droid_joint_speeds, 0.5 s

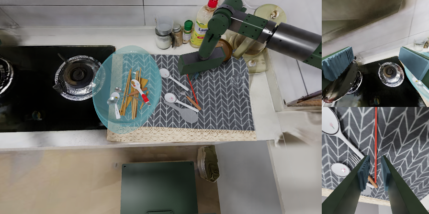R joints 10 83 -16 -63 105 81 40, 545 -151 67, 0 0 -100, 22 -97 0, 20. L joints -5 58 -50 -134 -51 125 -47, 458 377 419, 93 2 -36, -10 -95 -31, 86. Camera 226 19 682, 29 -4 -96, -3 -100 3

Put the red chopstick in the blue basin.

[-0.12, 0.01, -0.05, 0.00, -0.07, -0.11, 0.05, 1.00, 0.00, 0.00, 0.00, 0.00, 0.00, 0.00, 0.00, 0.00]
